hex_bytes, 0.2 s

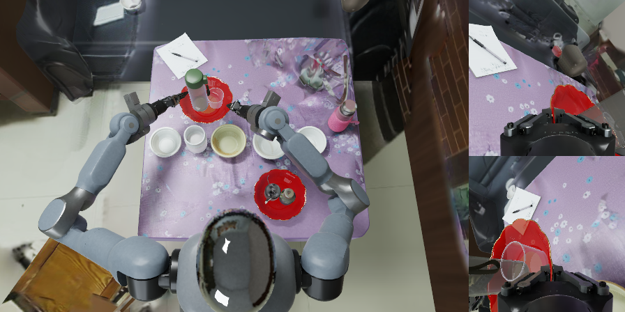R -23 1164 581, -51 69 52, 70 68 -21, 5. L -188 1167 638, 61 44 66, 70 -68 -20, 6. Camera 1330, 0 95 31, 100 0 0

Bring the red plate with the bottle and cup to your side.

6707F96D38277B97ACFF26CE88D63483785E7C8FFF
